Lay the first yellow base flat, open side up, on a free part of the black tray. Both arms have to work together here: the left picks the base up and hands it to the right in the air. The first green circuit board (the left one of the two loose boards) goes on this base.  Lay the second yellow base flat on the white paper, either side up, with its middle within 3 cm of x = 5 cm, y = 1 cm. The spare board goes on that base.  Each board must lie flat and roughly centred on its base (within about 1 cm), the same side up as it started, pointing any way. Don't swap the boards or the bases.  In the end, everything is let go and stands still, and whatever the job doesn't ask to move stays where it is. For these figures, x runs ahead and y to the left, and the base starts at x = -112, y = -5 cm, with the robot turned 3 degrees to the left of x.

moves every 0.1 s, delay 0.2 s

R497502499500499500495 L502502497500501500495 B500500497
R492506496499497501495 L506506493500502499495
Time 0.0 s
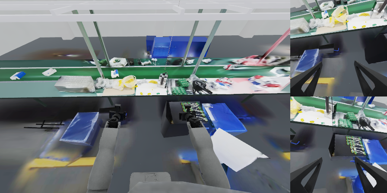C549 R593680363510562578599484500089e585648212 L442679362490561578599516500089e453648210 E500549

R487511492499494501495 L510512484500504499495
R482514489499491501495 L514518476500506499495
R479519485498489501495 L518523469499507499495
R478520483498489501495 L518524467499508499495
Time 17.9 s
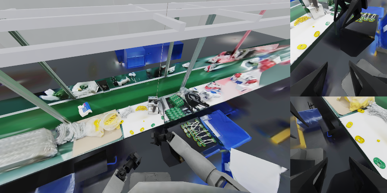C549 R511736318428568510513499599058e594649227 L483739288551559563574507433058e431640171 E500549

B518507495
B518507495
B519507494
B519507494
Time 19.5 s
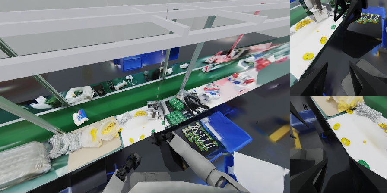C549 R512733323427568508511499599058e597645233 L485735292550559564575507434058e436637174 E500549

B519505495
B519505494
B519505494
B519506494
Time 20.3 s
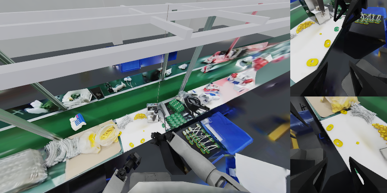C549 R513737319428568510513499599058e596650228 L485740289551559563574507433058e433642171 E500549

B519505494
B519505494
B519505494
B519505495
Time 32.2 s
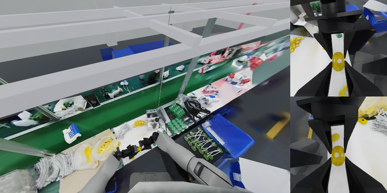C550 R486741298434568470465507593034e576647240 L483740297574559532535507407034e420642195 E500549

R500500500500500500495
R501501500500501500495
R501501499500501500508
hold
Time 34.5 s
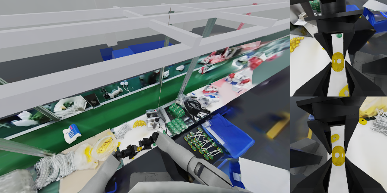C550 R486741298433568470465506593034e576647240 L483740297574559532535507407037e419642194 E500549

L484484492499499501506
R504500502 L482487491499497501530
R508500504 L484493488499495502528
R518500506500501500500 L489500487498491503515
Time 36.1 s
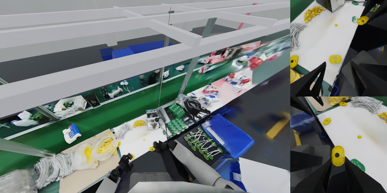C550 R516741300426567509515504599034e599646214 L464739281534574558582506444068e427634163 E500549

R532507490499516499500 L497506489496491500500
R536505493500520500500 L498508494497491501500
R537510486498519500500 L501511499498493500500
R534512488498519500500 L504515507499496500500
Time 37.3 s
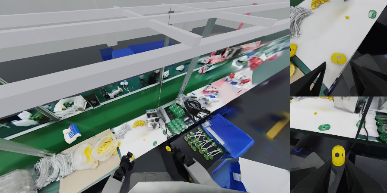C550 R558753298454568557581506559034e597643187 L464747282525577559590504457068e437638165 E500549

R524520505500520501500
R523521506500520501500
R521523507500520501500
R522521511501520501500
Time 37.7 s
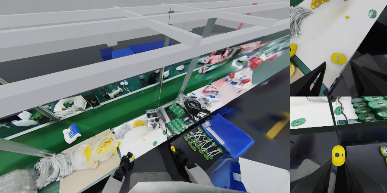C550 R570761298472568567594506534034e589645187 L464748282525577559590504457068e437638165 E500549

R522521513501520501500
R522520512500519501500
R519519511500517501500
R510511508501511501500
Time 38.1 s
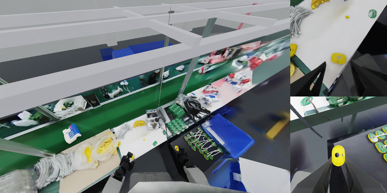C550 R582770302492568573600506505034e581648193 L464748282525577559590504457068e437638165 E500549

R507510507501509501500
R510509508501509500500
R510512504500509500500
R505509506501506501500
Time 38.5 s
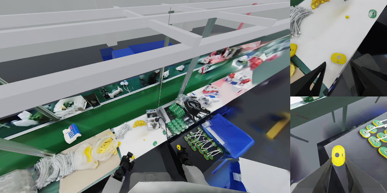C550 R588775304503568573599506490034e576650201 L464748282525577559590504457068e437638165 E500549

R502508506501504501500
R501507505
R501506503500502500500
R501505503
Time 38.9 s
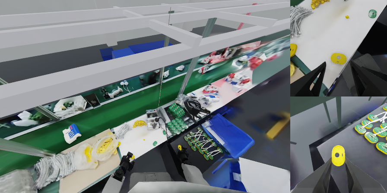C550 R591779305508568573599506484034e574651207 L464748282525577559590504457068e437638165 E500549

R499505503
R498506502
R498505502
R498502503
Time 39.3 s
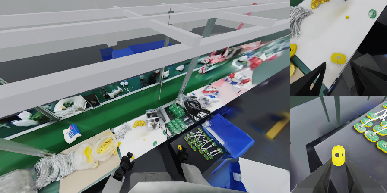C550 R592781305509568573598505482034e574651210 L464748282525577559590504457068e437638165 E500549

R498500503
R498499502
R498499501
R498500501
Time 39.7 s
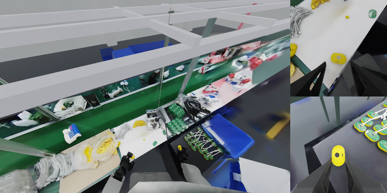C550 R592782305509568573598505482034e573651213 L464748282525577559590504457068e437638165 E500549

R498500501
R498499502
R498499502
R498500501
R498500501
R498499501
R498500501
R498500501
R498499502
R497502502 L501503501
R497505501501501501500 L502506503
R497507502 L503509506500501499500
R496508504 L504510511
R496507505 L503507512
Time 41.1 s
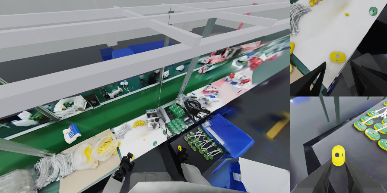C550 R592784305510568573598506482034e573651216 L465750281525577558590504456068e438639166 E500549

R497505506 L503505509501501500500
R497502505 L503504504500501500495
R498500503 L501504501500501500495
R498499502501501500517 L500503501500501500495
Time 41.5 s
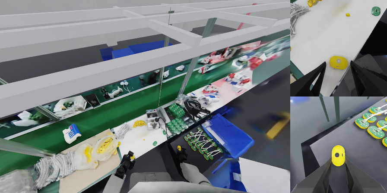C550 R591786306510568573598506482034e572650222 L466753284525577559590504456066e438640170 E500549

R498500500501501500517 L500502501500500500495
R497497498501500501510 L500501502500500500495
R496494495 L500501502500500500495
R496488488 L499501502500500500495
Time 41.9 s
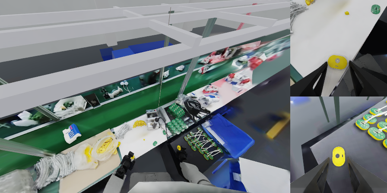C550 R591785307510567574598506481049e572650221 L466753284526577559589504455058e439641170 E500549

R498491486 L499501503500500500495
R496487481 L498500503500500500495
R489480482499496499527 L498500503500500500495
R481469489501492500527 L498500502500500501495
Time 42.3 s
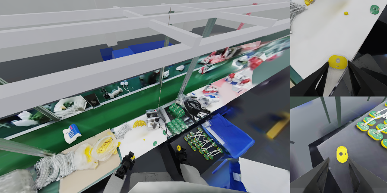C550 R588782302509568573598507481049e572650208 L466753284527576559589503455051e439641170 E500549

R489482490500494500515 L498500503500499501495
R488485495500492499500 L497498501500499500495
R480481501499488499500 L496495499500499501508
R479476507501489499500 L496495497
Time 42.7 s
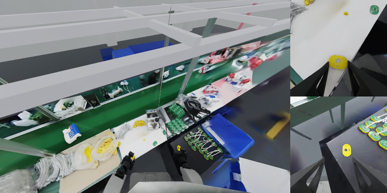C550 R582774298503568573599507490076e574649193 L467753284527576559589503455051e439641170 E500549

R479477506501489499500 L496491494
R476477503500487499500 L494489490
R476477501500487500500 L492487488
R477478501500487499500 L494488494
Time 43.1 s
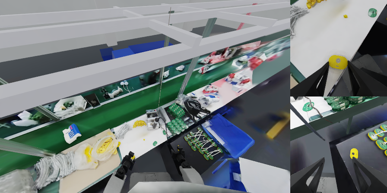C550 R571763302490568573600506508076e577648187 L467750283526576559589504455051e438639167 E500549

R474479502500487499500 L498489500499501500500
R474478504500487499500 L500490503
R473480505500487499500 L504492513
R472481505500487499500 L508496518500501499500
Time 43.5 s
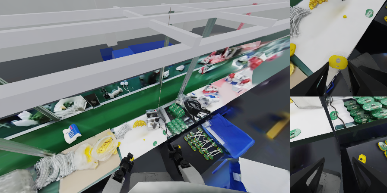C550 R560755302478568569597506526076e581646183 L465745281526577558589504455051e436638165 E500549

R474482505500487499500 L509497522
R471483506501487499500 L514497530500502500500
R470484506501487499500 L517499533
R471484508500488500500 L518499535501502499500
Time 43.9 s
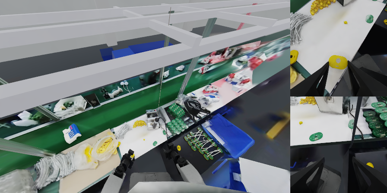C550 R547749302466569563590505543076e585646183 L468744288527577558588504454051e437640169 E500549

R472485509501488500500 L517497537
R474487509501489499500 L517499536500502500500
R479490507501491499500 L515499530
R482494508501493499500 L513499528
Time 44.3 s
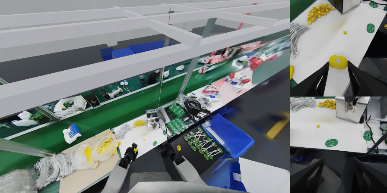C550 R534744304456570557582505558076e587646187 L475745301528577557587504452051e440644179 E500549

R484499509500494499500 L510501523500501500500
R486501509500495500500 L509503518
R493501507 L505501511
R496504506 L503502506
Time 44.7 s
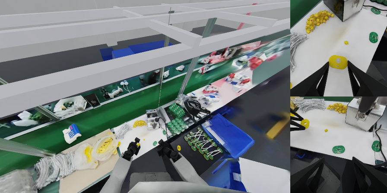C550 R527742306451570553576504565076e587647191 L479745310529577558587505450051e443647187 E500549

R496507506 L502504504
R494508504 L503505503
R492505505 L503504504
R492503507 L503502506
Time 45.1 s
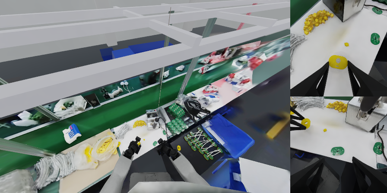C550 R527745308452570552576504565076e586648194 L480747311529577557587504450051e444648189 E500549

R495502505 L502500505
R496503504 L501502503
R495504504 L500505502
R496504504 L500505501
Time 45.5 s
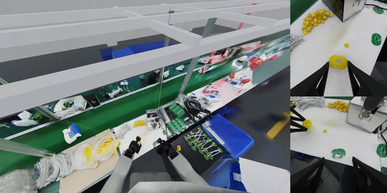C550 R525746309451570552576504565076e584648196 L480747312529577557587504450051e445648191 E500549

R496500504 L501502502
R497499502 L501500502
R498499501 L501499502
R498499500 L501499502
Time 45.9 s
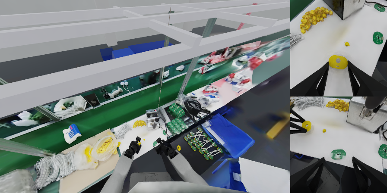C550 R525747310451570552576504565076e583649197 L480749312529577557587504450051e445648191 E500549

R498500500 L501499502
hold
R498499501
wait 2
R497502502
R495504503
R493508506500501499500
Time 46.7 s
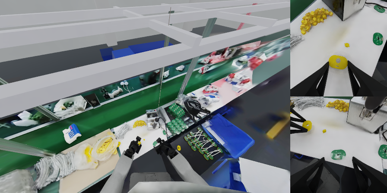C550 R524748310451570552576504565076e582649198 L480749313529577557587504450051e445648192 E500549

R491509508
R491507507500502500500
R493504506
R496504503 L499503499
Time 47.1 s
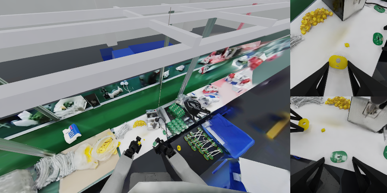C550 R522751312453571553577504564076e580649200 L480749313529577557587504450051e445648192 E500549

R499505502 L499506499500501500500
R501504502500500500495 L499509498
R501503501500500500495 L499510498
R500501502501500500495 L498509498
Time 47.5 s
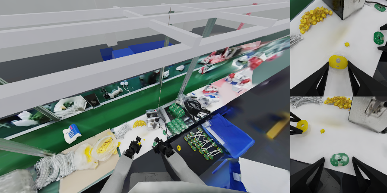C550 R521753312453571553577504564074e578650201 L480751312529577557586504450051e445648192 E500549

R501502502501500500495 L499507499500501500500
R501502502500501499495 L500504500
R502502502500501499495
R502501502500501499495 L499500501501500500518
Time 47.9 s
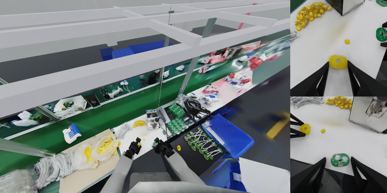C550 R520753312451570553576504565066e578650202 L480753311530577556586504449051e445649193 E500549

R502501502500501499495 L499500500500500500518
R502501502500501499495 L499501499500500500511
R502502502500501499495
R502502503500501499495
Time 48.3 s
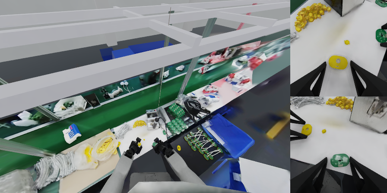C550 R520753312451570553576505565059e578650202 L480753312530577557586504449067e445649193 E500549

R503501503500501499495
R504501503500501499495
R504502503500501498495
R504501504501502498495
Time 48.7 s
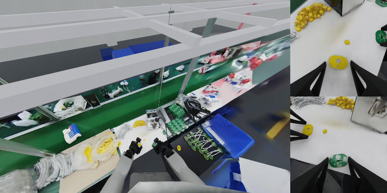C550 R519753311450570552576505565051e577650201 L480753312530577557586504449067e445649193 E500549

R505501504501502498495
R504502503500501499495
R504502503500501499508
R504501504 L498497498
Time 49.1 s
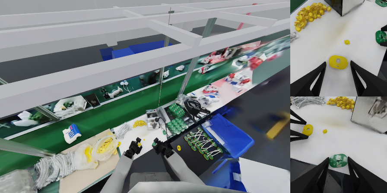C550 R519753311451570552576505565050e577650201 L480753312530577557586504449067e445649193 E500549

R505501504 L497494496
R505502503 L496487491
R504502503 L493483485
R504502503 L497484487500501500500
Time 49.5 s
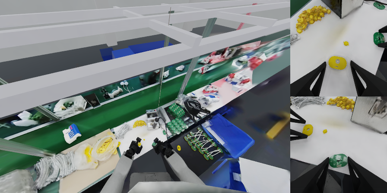C550 R519753311451570552576505565050e577650201 L481750311531576557586504449067e444648191 E500549

R504502503 L504487490501502499500
R506498501 L518492500502504498500
R508495500 L528494509503505498500
R511491495 L535495515504506497500
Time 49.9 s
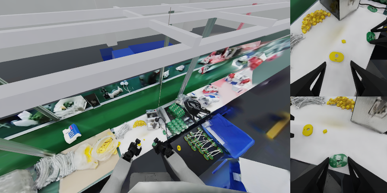C550 R519753312451570552576505565050e578650201 L481746307532575557584504447067e443647187 E500549

R511486490 L537494519504506496500
R513489487 L533496517504505497500
R518491486500502499500 L532497517504504498500
R520490487500503499500 L534497516504505497500
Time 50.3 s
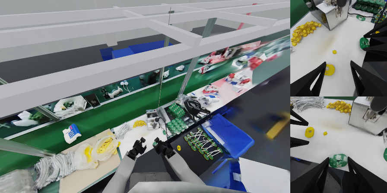C550 R522748310452570553577504564050e580649196 L495744313540571558580504440067e446648192 E500549

R519490485499503500500 L536497516504505497500
R525494483499505500500 L535496518504505497500
R532497483500507500500 L535496518504506497500
R534499482500507500500 L535496517504506497500
